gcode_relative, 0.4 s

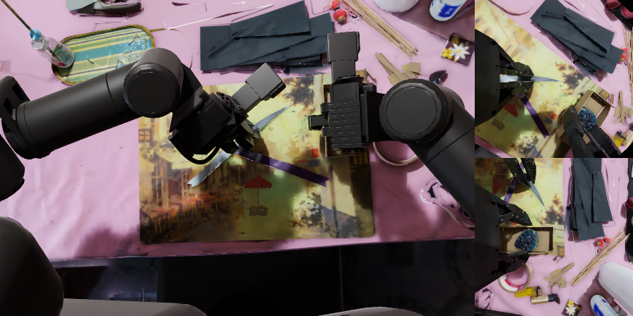R 309 -263 34, 15 1 -99, 4 -100 0, 68. L 296 -84 18, 12 -15 -98, -77 -64 1, 15. Camera 151 -204 847, 11 17 -98, 1 -99 -17

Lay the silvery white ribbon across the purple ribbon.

T1 G91 G1 X0.0 Y0.0 Z0.0 A0.0 B0.0 C0.0 S57.1
T2 G91 G1 X0.6 Y0.3 Z6.9 A0.0 B0.0 C0.0 S10.3
